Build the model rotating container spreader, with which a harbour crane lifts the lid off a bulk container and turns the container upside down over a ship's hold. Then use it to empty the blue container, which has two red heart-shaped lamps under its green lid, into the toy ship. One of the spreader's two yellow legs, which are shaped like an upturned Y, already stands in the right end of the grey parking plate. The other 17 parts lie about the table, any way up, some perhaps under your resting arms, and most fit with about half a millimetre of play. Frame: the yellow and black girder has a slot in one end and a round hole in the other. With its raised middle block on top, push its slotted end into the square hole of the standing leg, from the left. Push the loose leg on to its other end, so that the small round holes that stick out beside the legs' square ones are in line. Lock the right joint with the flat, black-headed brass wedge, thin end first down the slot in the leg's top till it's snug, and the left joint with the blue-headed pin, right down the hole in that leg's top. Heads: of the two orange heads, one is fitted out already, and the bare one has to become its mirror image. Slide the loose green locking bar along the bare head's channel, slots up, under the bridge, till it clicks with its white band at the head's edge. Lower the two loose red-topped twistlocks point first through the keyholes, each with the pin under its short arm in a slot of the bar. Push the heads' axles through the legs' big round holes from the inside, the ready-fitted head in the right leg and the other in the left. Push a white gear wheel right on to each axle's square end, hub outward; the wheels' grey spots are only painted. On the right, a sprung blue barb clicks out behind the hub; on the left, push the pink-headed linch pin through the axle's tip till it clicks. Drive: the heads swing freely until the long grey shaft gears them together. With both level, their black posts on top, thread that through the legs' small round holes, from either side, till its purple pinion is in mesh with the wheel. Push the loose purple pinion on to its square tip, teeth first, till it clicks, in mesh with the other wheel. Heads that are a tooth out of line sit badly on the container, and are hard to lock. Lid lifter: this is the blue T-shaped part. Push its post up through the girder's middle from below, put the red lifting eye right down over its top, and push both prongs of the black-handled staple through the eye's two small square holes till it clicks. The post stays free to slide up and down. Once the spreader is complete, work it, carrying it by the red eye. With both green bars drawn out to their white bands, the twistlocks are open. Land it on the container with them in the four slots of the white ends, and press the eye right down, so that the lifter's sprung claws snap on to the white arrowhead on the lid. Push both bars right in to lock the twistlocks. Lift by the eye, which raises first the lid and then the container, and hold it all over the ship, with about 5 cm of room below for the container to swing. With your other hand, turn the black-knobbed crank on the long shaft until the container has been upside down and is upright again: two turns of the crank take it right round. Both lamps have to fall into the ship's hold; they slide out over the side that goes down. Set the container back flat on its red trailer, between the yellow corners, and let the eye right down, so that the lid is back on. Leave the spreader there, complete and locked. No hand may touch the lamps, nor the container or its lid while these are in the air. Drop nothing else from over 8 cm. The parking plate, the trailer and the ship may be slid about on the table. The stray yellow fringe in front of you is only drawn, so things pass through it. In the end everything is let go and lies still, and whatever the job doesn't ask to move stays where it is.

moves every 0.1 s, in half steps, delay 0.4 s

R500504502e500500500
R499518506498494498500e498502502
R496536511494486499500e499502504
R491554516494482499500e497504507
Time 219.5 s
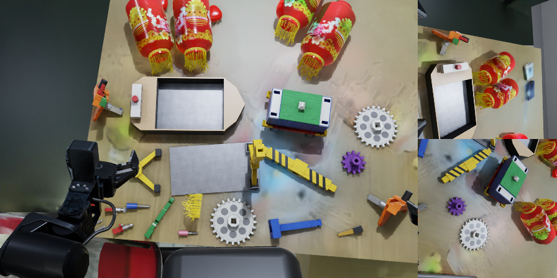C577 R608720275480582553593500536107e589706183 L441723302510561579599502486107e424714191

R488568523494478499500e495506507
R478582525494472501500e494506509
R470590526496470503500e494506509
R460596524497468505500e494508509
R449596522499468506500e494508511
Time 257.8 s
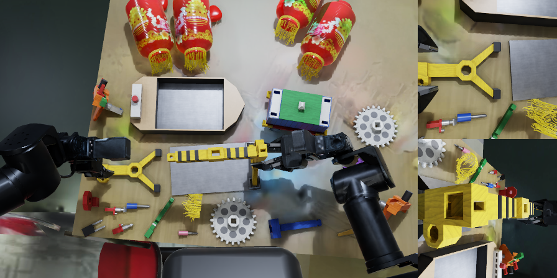C577 R523762301411546494494500600026e585712223 L431763298526596500499500400042e376665239

L498514498
L498512498
L498514498
L496512499
L498508498
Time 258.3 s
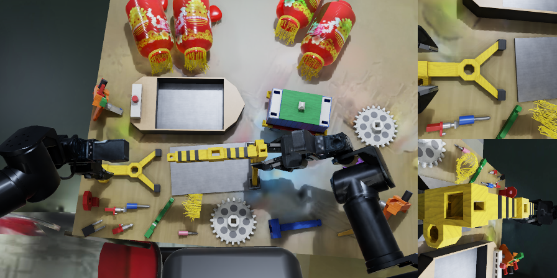C577 R523762301411546494494500600026e585712223 L430767298526596500500500400042e377667239

L500504498
hold
hold
L506518499
L510536498
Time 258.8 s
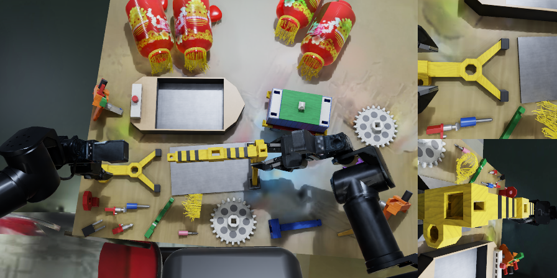C577 R523762301411546494494500600026e585712223 L429769298526596500500500400042e377668240

L511544496
L509544496
L510540498
L510538498
L508536498
L507534497
L506524497
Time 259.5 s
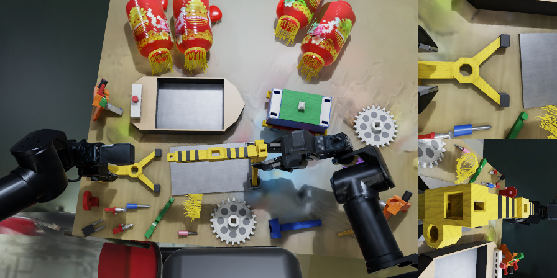C577 R523762301411546494494500600026e585712223 L432778298526596500500501400042e380672242

L504516497
L502512500
L502512500
L502506500500500502460
L500502500500500502460
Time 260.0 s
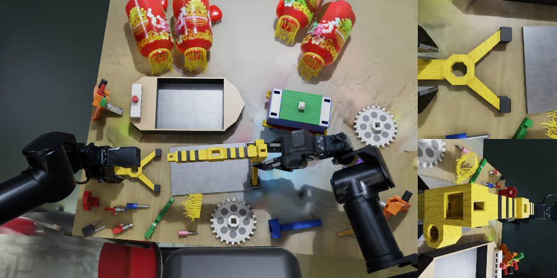C577 R523762301411546494494500600026e585712223 L434785298526596500500500400042e383676244

L500502500500500500469
L500500500500500500475
L500500500500500500475
L500500500500500500475
L500490500
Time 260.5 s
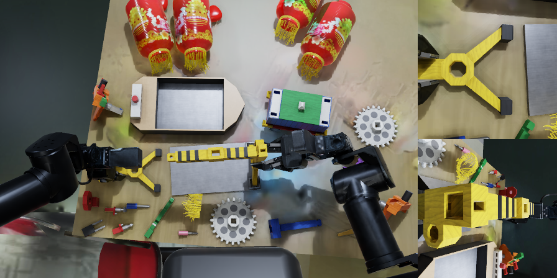C577 R523762301411546494494500600026e585712223 L434787298526597500500500400026e384677244

L500480500
L498464502
L499452504
L499446506
L499446504
L499466504
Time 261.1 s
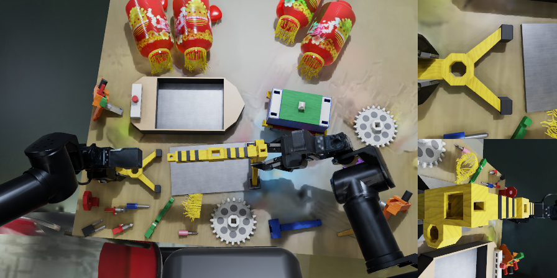C577 R523762301411546494494500600026e585712223 L434784297526597500499500400026e383676244

L499486504
hold
hold
hold
hold
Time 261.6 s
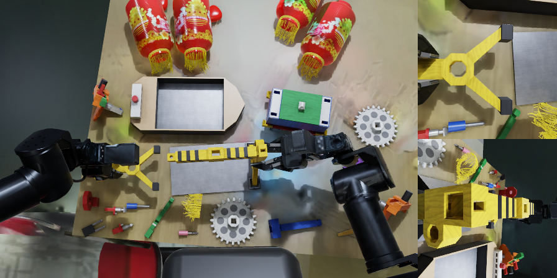C577 R523762301411546494494500600026e585712223 L434774298526597500499500400026e380671242

hold
R502498500500500502490 L502496502506506501490
R504498501499500506490 L504492501513512502490
R506500501500500508490 L508488500518520501490
R504500501499500506490 L510484498524526499490
L511482496527526501490
L511484494525526501490
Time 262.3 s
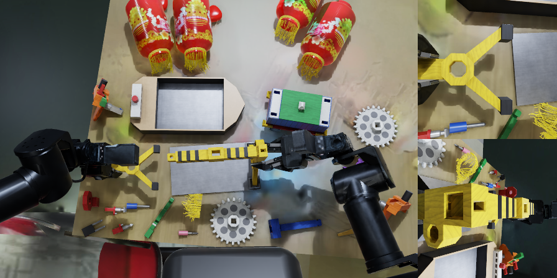C577 R523762301411545495494500600026e585712223 L434773298525597502497503400026e379671242

L513484493524528499490
L511484494524528499490
L511484494525526501490
L511484496525526501490
L513484493524528499490
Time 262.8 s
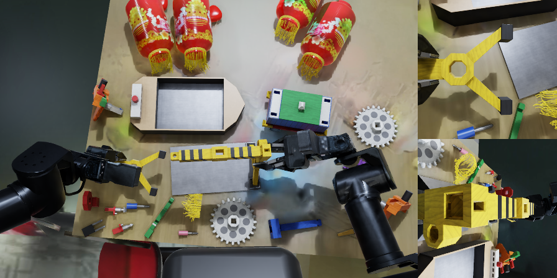C577 R524761301409542495494500600026e584712224 L437769299527595518475525407026e376667237

L511486494525528501490
L511486492525526501490
L513484491524526499490
L511484494524526499490
L511486494525526501490
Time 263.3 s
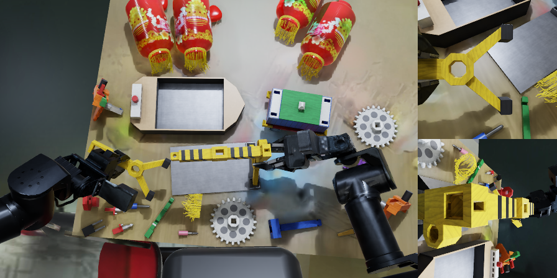C577 R524761301409542495494500600026e584712224 L440764300533588533453546424026e373664232

L511486494525526501490
L513486491524528499490
L511484494525528501490
L509486494525526501490
L509486494525526501490
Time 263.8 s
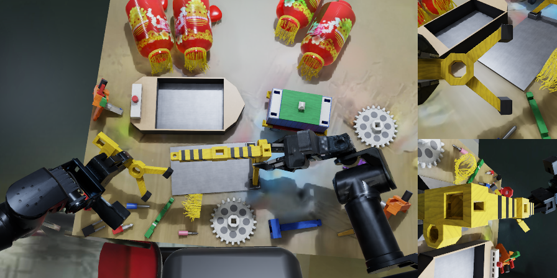C577 R524761301409542495494500600026e584712224 L442759300540580544439560448026e372662229

L509486494523526502490
L509486494525526501490
L509484496525526501490
L509486494525526501490
L509486496525526501490
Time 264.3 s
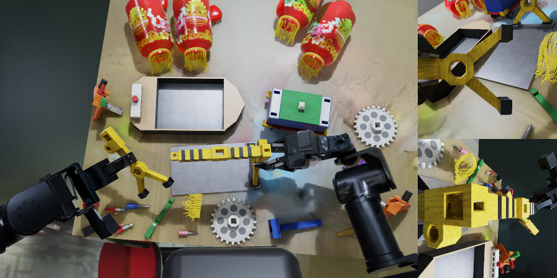C577 R524761301409542495494500600026e584712224 L446753300553568551429568483026e371660226

L509486496525526501490
L509484496525526501490
L507484497525526501490
L508484498525526501490
L508484498527526501490
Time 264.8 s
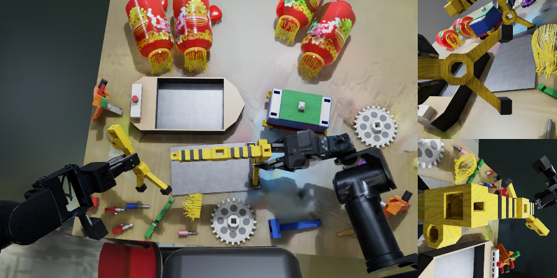C577 R524761301409542495494500600026e584712224 L449749299564557552428568514026e370659225

L512484500526526499490
L512486498524526499490
L512484498525526501490
L512482498527526501490
L514482499527528501490
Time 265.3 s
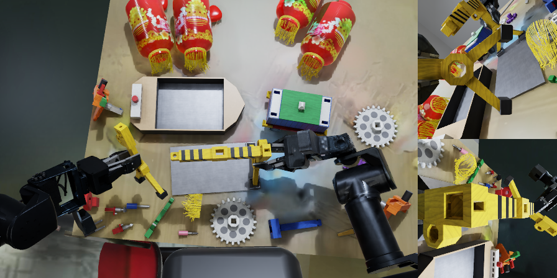C577 R524761301409542495494500600026e584712224 L452743299577544547436559550026e370659225

L512484500525528501490
L513482502527526501490
L513480502527526501490e505516505
L512482500527526501490e505518507
L510484500526526499490
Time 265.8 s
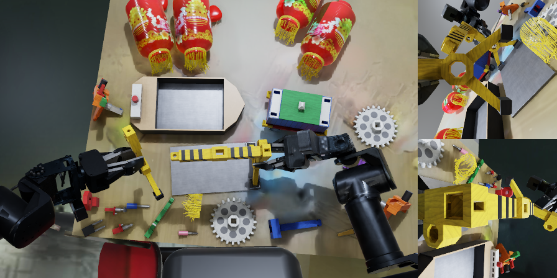C577 R524761301409542495494500600026e584712224 L455738298587535535452543576026e371661227

L511486496524528499490
L512492500525526501490
L513498502527524501490
L510514500520518500490
L506528501512514500490
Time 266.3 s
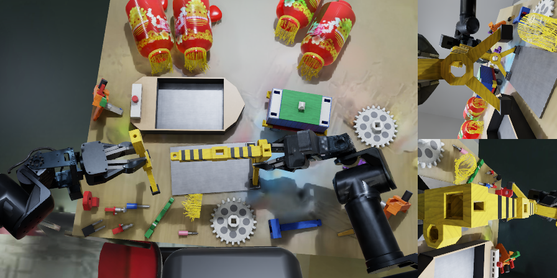C577 R524761301409542495494500600026e584712224 L458733298594528521472522593026e373664230

L506534497508512500490
L506530497506508501490
L503530495504506501490
L501532496
L503536495
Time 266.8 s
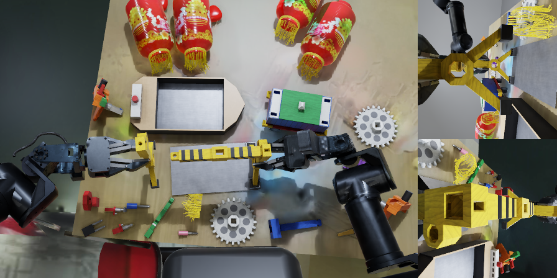C577 R524761301409542495494500600026e584712224 L460734298596526510488505599026e376669235

L503536493500504500490
L502536491
L503532493502504502490
L505532493
L505532495
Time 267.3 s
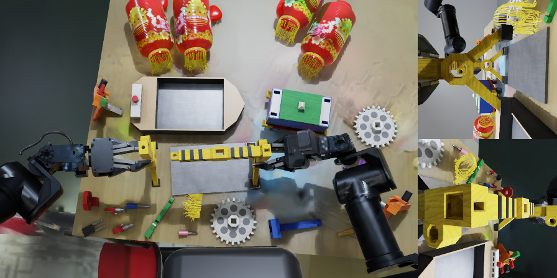C577 R524761301409542495494500600026e584712224 L460741299596526507492501600026e380675238

L505534495
L505534493
L505532493
L503522493
L505518495
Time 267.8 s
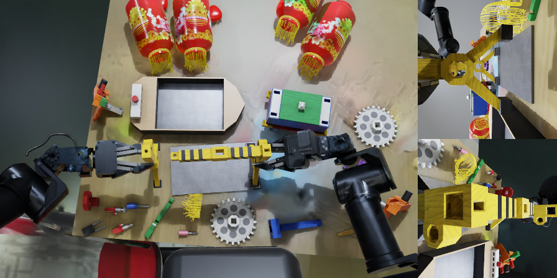C577 R524761301409542495494500600026e584712224 L461748299596526506494499600026e383680240

L507520497
L509520496
L509520494
L507518495
L507516495
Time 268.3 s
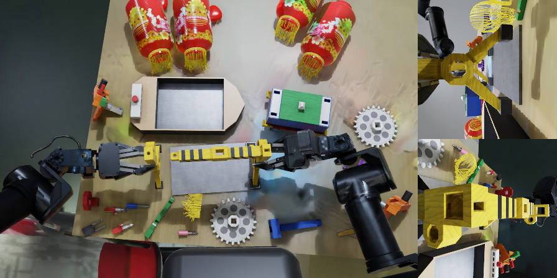C577 R524761301409542495494500600026e584712224 L461754299596526506494499600026e387684241

L507514497
L507512497
L505508495
L506506497
L507504497
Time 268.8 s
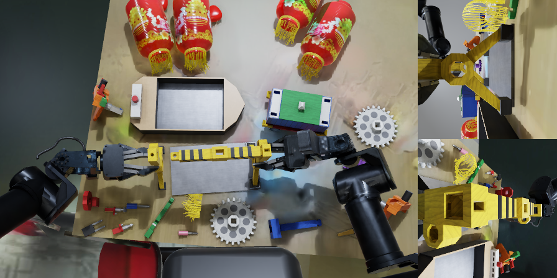C577 R524761301409542495494500600026e584712224 L463758298596526506494499600026e389687242

L509502496
L509502496
L509502496
L510502498
L510502498
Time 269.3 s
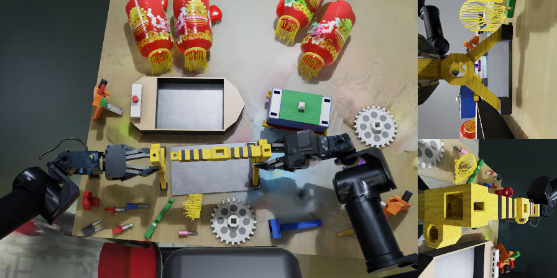C577 R524761301409542495494500600026e584712224 L464759298596526506494499600026e390688243

L510504498
L509504496
L509504496
L509502496
L509502496
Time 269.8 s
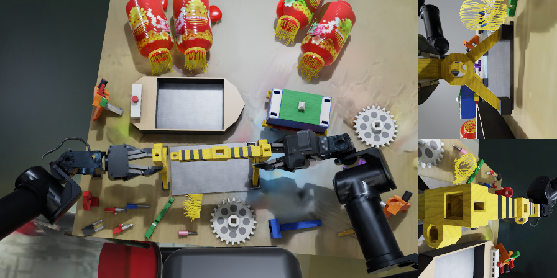C577 R524761301409542495494500600026e584712224 L465759299596526506494499600026e391688243

L509502496
L509504496
L507502497
L504502497
L502502498
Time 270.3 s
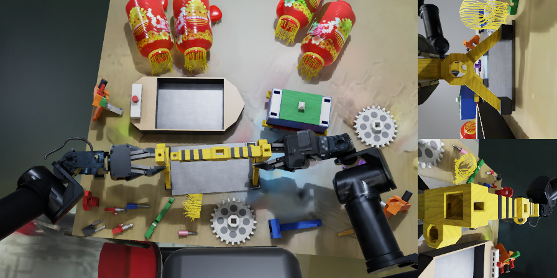C577 R524761301409542495494500600026e584712224 L467759299596526506494499600026e391688243

L502504498
L502504498
L503504495
L503502495
L503502495
L501504496
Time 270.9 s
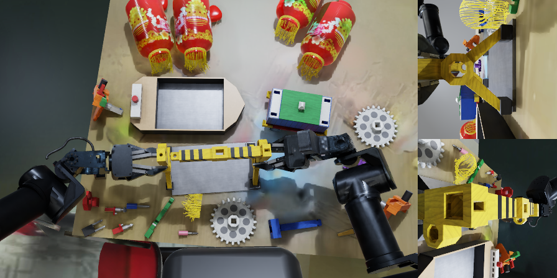C577 R524761301409542495494500600026e584712224 L467759299596526506494499600026e391688243

L502504498
L502504498
L501502496
L501502496
L505502495498502502490
L507502495497502505490
L509500496
L507500497
L507502497
L509504496
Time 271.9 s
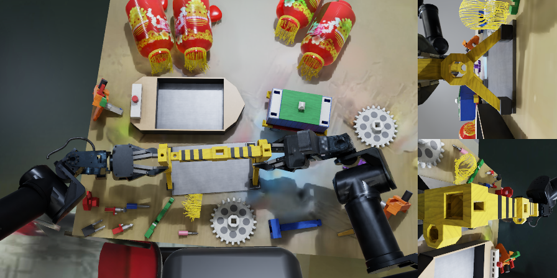C577 R524761301409542495494500600026e584712224 L468759298596527505494500600026e391688243

L509504496
L509502496
L509502496
L510502498
L507504497
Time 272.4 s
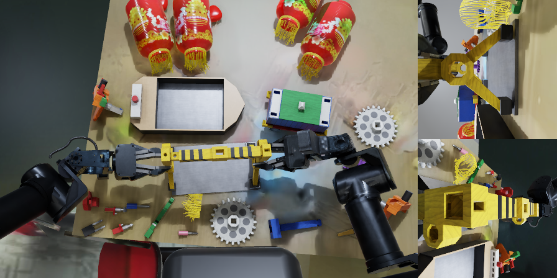C577 R524761301409542495494500600026e584712224 L470759298596528505494500600026e390687244

L506504497
L503504495
L501504496
L501504496
L501504496
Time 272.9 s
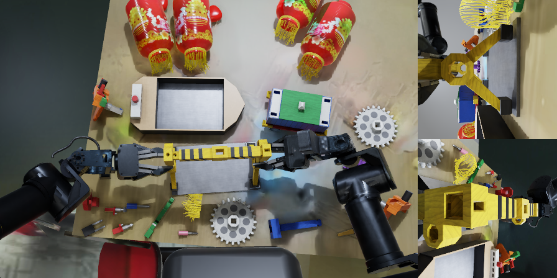C577 R524761301409542495494500600026e584712224 L471758298596528505495500600026e391687244

L501504496
L501504496
L502502498
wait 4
L502502498500502502490
L504502499
L508502500
L510502500
L512502500
L510502500
L508502500
L506502499
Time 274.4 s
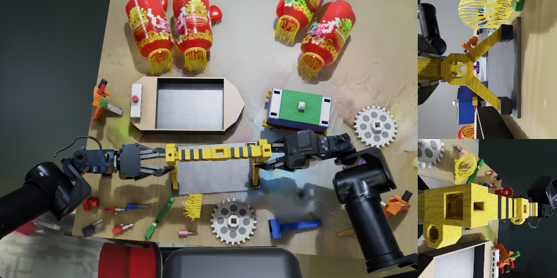C577 R524761301409542495494500600026e584712224 L472759298596528504496500600026e391687245

L506502499
L506502499
L504500499
L504500499
hold
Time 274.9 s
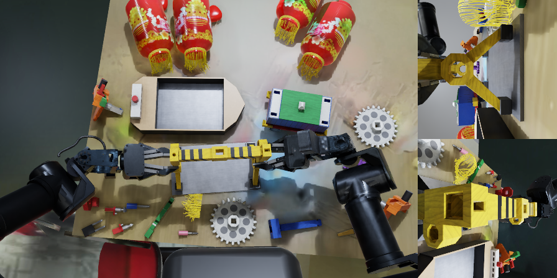C577 R524761301409542495494500600026e584712224 L475759298596528504496500600026e392688245

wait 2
L500500498
R496500499 L498500498
R494500499500500498490 L495500497
R494500499501500496490 L493498497
R494500499 L493498497
R493500497 L493496497
R493500497500500498490 L494496499
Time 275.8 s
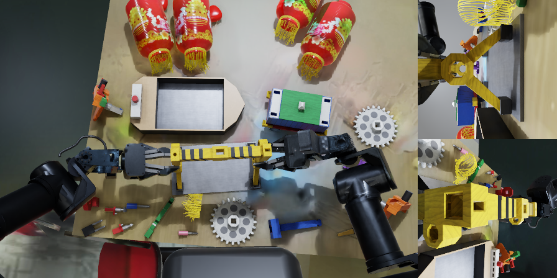C577 R524761301410542495494500600026e584712224 L475759299596529504495500600026e392688245

R491500498 L492496500
R491500498500498498490 L492496500502498500490
R493500497500498498490 L490496500
R493500497 L494496501
R493500497 L501496504
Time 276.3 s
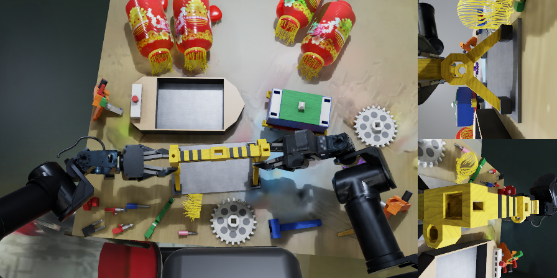C577 R524762301411545495494500600026e585712223 L474759298596529504496500600026e391687245

R493500497 L503496504
R493500497 L505496503
R495500497 L505496503
R495500497 L505496505
R495500497 L503496504
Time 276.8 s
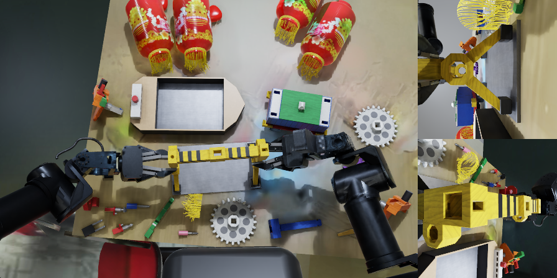C577 R523762301411546495494500600026e585712223 L473759297596529505495500600026e391687244

R495500497 L501494504
R495500497 L501494504
R495500497 L501494504
R495500497 L501496504
R495500497 L500496502
R495500497 L500496502
R495500497 L500496502
R493500497 L500496502
R495500497 L500496502
R495500497 L500496502
R495500497
R495500497
R493500497500500498490 L498500502
R493500497 L496502503500502498490
R493500497502500498490 L496502503
R493500497 L496504503
R494500499500498498490 L496506501500502498490
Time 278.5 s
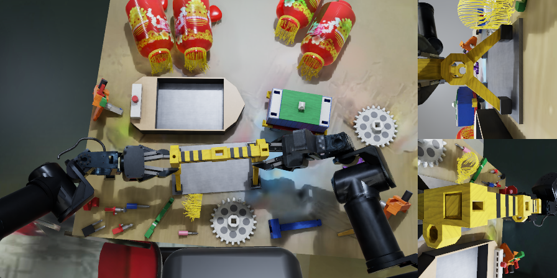C577 R523762301411546495494500600026e585712223 L474759297596529505495500600026e391687245

R494500499 L498504500
R496500499 L498504500
R496500499
R496500499
R496500499
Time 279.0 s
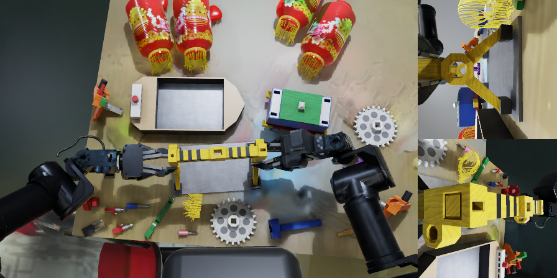C577 R523762301412548495494500600026e585712223 L474759298596527503497500600026e392688245

R496500499
R496500499
R496500499
R496500499
R496500499
R496500499
R496500499
R496500499
R496500499
R496500499 L498500498
R496500499 L497500496
R496500499 L498500498500500500516
R496500499 L498500498500500500516
R496500499 L498502498500500500514
R496500499
R496500499
R496500499
R496500499
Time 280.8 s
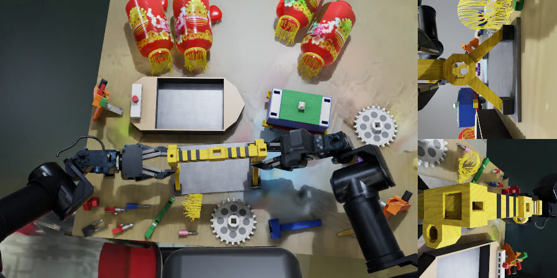C577 R523762301413548495494500600026e585712223 L473759298596527503497500600038e392688245

R496500499 L488496500
R496500499 L478494500
R496500499 L459490500
R496500499 L449486500
R496500499 L439486500
R496500499 L435484500
R496500499 L429484500498496500494
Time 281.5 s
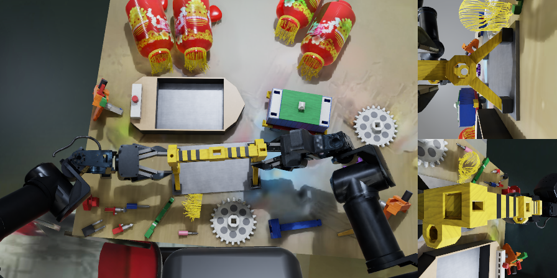C577 R523762301413548495494500600026e585712223 L471758297596527503497500600040e391688244

R496500499 L424482498496494501494
R496500499 L442488497498496502495
R496500499 L446490496494490501500
R496500499 L442488493488482500500
R496500499 L449496488482476501500
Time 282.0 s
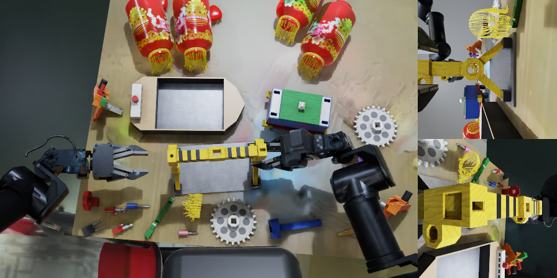C577 R523762301413548495494500600026e585712223 L455754297596526504496501600038e386683241

R496500499 L469500488482472501500
R496500499 L491506483480470500500
R496500499 L495508485478468500500
R496500499 L501510484478470500500
R496500499 L503508483478470500500
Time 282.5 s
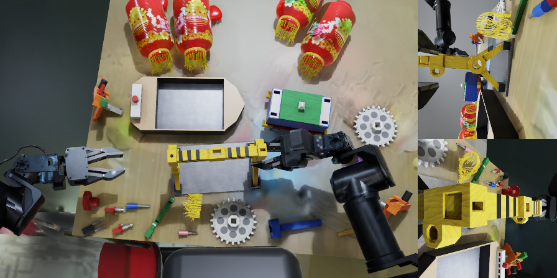C577 R523762301413548495494500600026e585712223 L443751297595527514484508598035e380678235

R496500499 L503508483477470498500
R496500499 L502508481477470498500
R496500499 L501510484478470500500
R496500499 L503510483478470500500
R496500499 L503510483478470500500
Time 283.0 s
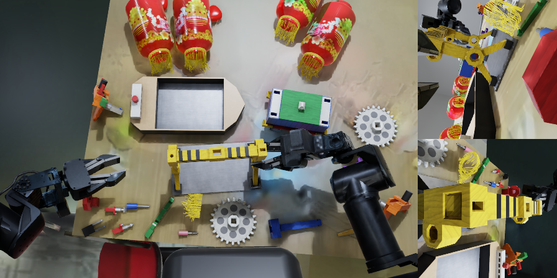C577 R523762301413548495494500600026e585712223 L441753295587532537454527585035e374670227

R496500499 L502510481478470500500
R496500499 L503510483480468500500
R496500499 L503508483479470498500
R496500499 L504508481477470498500
R496500499 L501510484478470500500
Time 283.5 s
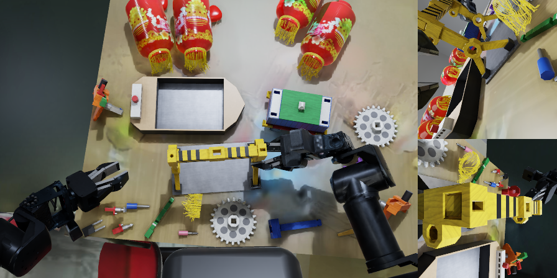C577 R523762301413548495494500600026e585712223 L442755293574541553433541561035e372666223

R496500499 L505510483478470500500
R496500499 L503510483478470500500
R496500499 L505508483479470498500
R496500499 L503508485479470498500
R496500499 L505508483479470498500
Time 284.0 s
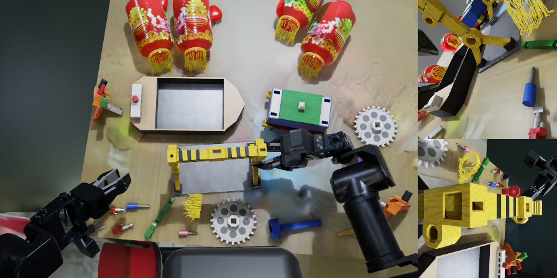C577 R523762301413548495494500600026e585712223 L441758290557552564419550531035e371664220

R496500499 L507506484480470500500
R496500499 L509508484478470500500
R496500499 L509506486479470498500
R496500499 L508506486481468498500
R496500499 L508506486479468498500e509526496
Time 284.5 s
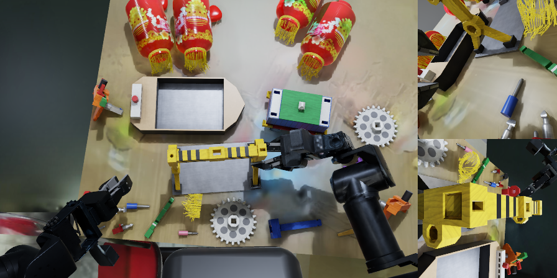C577 R523762301413548495494500600026e585712223 L441760287538564567415553497035e371665220

R496500499 L509506486479470498500e510528498
R496500499 L506506489479470498500
R496500499 L508508486479470498500
R496500499 L506504491482470499500
R496500499 L508506488481470498500
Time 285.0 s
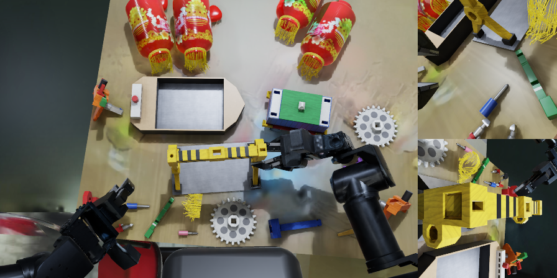C577 R523762301413548495494500600026e585712223 L441762284519577561421549462035e373670221

R496500499 L508506488479468498500
R496500499 L508506488480468500500
R496500499 L510504490481470498500
R496500499 L508506490481470498500
R496500499 L506506491482468499500
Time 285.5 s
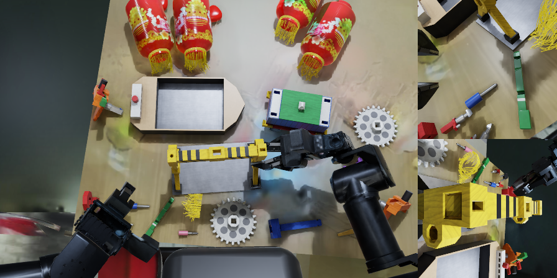C577 R523762301413548495494500600026e585712223 L441765281503587549437539433035e376677223

R496500499 L507506493482468499500
R496500499 L507506493481470498500
R496500499 L505504493481470498500
R496500499 L503504493482470499500
R496500499 L504502499490482500500
